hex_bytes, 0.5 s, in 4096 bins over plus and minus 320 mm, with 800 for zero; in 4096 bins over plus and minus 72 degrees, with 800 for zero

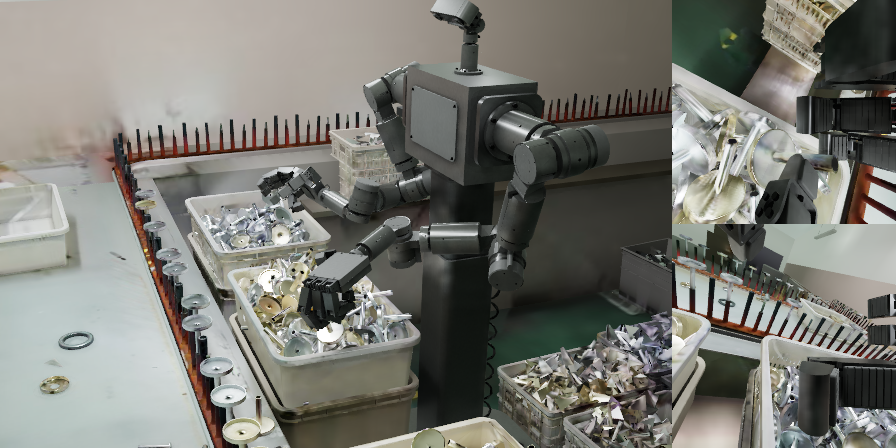R -176 718 2179, -88 35 -33, 24 -28 -93, 124, tips -60 -28 152, -103 -170 146, -79 -190 142, -6 -90 64. L -21 803 1574, 1 99 14, -25 14 -96, 0, tips -58 95 115, -56 114 112, -22 94 85, -11 105 32. Camera 986, 0 34 94, 100 0 0

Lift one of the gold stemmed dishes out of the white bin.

8008008008008008000008008008008008008008008008008008008007F77F7753800800800FFF800800800800800800800800800800800800
